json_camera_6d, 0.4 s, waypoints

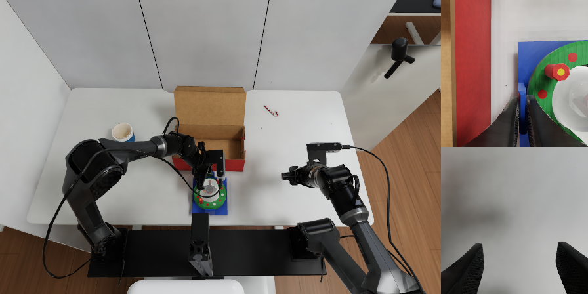R 254 84 824, -2 5 100, 100 0 2, 61. L -39 89 926, 32 45 83, 1 88 -48, 6. Camera 933, 1 -48 -88
{"right": {"position": [0.254, 0.084, 0.824], "rotation": [-0.001, -0.999, 0.052, 1.000, -0.001, 0.017], "gripper": 0.061}, "left": {"position": [-0.039, 0.089, 0.926], "rotation": [0.946, -0.165, -0.279, 0.012, 0.878, -0.478], "gripper": 0.006}}

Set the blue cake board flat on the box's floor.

{"right": {"position": [0.254, 0.084, 0.824], "rotation": [-0.001, -0.999, 0.052, 1.000, 0.000, 0.017], "gripper": 0.060}, "left": {"position": [-0.039, 0.020, 0.815], "rotation": [0.936, -0.254, -0.244, 0.113, 0.873, -0.475], "gripper": 0.000}}
